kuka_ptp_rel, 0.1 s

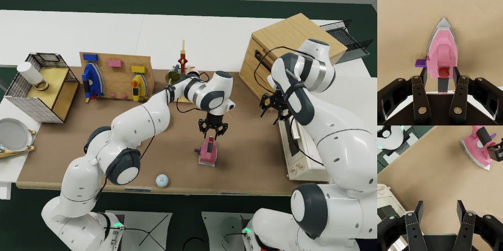R joints -20 -7 15 -109 11 84 -146, 439 -364 274, -28 18 -94, 63 78 -4, 58. L joints -36 39 -20 -67 -1 89 -42, 418 -126 116, -34 6 -94, -15 -99 -1, 49. Camera -28 -24 1046, 48 1 -88, 3 -100 1

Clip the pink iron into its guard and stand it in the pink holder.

R: PTP_REL {A1 -0.26, A2 0.00, A3 0.27, A4 0.00, A5 0.03, A6 0.01, A7 -0.02}
R: GRIP(58.5)
L: PTP_REL {A1 -0.26, A2 -0.01, A3 0.38, A4 0.05, A5 -0.21, A6 -0.02, A7 0.11}
L: GRIP(49.6)
